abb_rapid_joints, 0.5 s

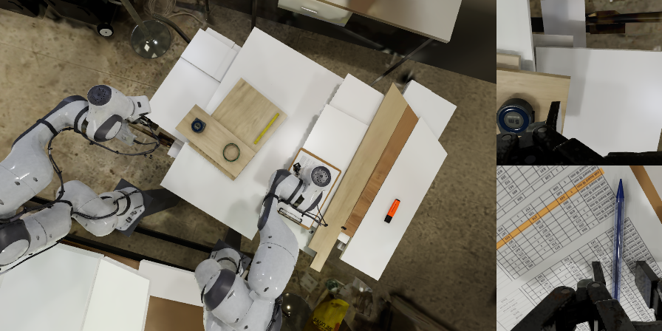R joints -24 9 17 -125 -4 134 25, 547 -367 172, 0 0 -100, 52 86 0, 32. L joints -11 -24 16 -148 8 125 -5, 399 338 249, 0 0 -100, -3 100 0, 88. Camera 412 -169 1309, 5 3 -100, 52 -85 0
T_ROB_R: MoveAbsJ [-23.6,9.1,16.8,-125.3,-3.9,134.0,24.7], vmax, fine, tool0;
T_ROB_R: g_MoveTo 32.3;
T_ROB_L: MoveAbsJ [-11.4,-23.9,16.4,-148.5,7.7,125.4,-4.6], vmax, fine, tool0;
T_ROB_L: g_MoveTo 87.8;

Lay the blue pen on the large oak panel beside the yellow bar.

T_ROB_R: MoveAbsJ [-23.5,9.8,16.5,-125.5,-4.2,134.8,25.2], vmax, fine, tool0;
T_ROB_R: g_MoveTo 0.1;
